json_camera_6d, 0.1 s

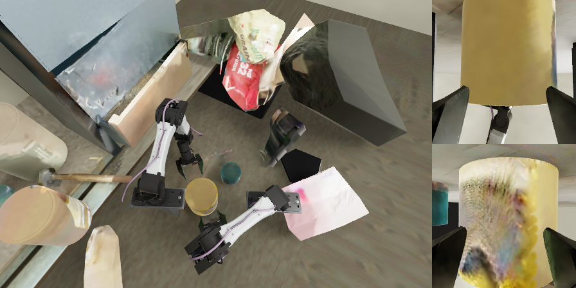R -30 381 1091, -22 -19 96, -93 32 -15, 86. L -123 168 1139, 22 86 47, 93 -33 17, 85. Camera 1234, -1 -46 -89
{"right": {"position": [-0.030, 0.381, 1.091], "rotation": [0.280, 0.926, 0.252, -0.934, 0.324, -0.153], "gripper": 0.086}, "left": {"position": [-0.123, 0.168, 1.139], "rotation": [-0.295, -0.398, 0.869, 0.930, -0.328, 0.165], "gripper": 0.085}}

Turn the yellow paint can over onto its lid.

{"right": {"position": [-0.031, 0.382, 1.091], "rotation": [0.279, 0.927, 0.250, -0.934, 0.323, -0.155], "gripper": 0.087}, "left": {"position": [-0.123, 0.167, 1.140], "rotation": [-0.296, -0.403, 0.866, 0.930, -0.329, 0.164], "gripper": 0.085}}
